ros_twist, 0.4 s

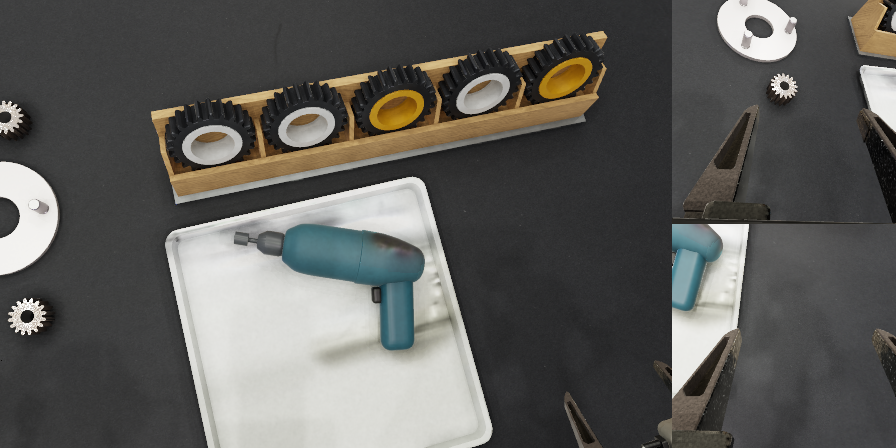R 227 -314 226, 76 10 -65, 28 -94 19, 85. L 199 307 174, 90 -11 -43, 5 -94 34, 62. Camera 304 -4 738, 16 -11 -98, -3 -99 11

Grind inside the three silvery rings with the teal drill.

right_twist: {linear: {x: 0.092, y: 0.049, z: 0.017}, angular: {x: -0.05, y: 0.19, z: 0.41}}
right_gripper: {position: 0.084}
left_twist: {linear: {x: 0.055, y: -0.039, z: 0.015}, angular: {x: -0.39, y: 0.04, z: -0.07}}
left_gripper: {position: 0.062}
